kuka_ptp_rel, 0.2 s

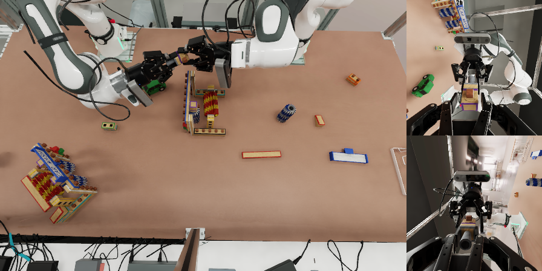R joints 2 14 20 -126 93 85 -58, 383 -76 400, -36 91 19, 5 23 -97, 32. L joints -7 4 -35 -123 -97 126 34, 374 -50 404, -14 -96 -24, -5 -23 97, 53. Camera 839 24 935, -32 0 -95, -1 100 0

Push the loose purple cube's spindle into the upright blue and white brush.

R: GRIP(0.0)
L: PTP_REL {A1 -0.27, A2 -0.02, A3 0.33, A4 0.03, A5 0.05, A6 -0.03, A7 -0.07}
L: GRIP(53.7)
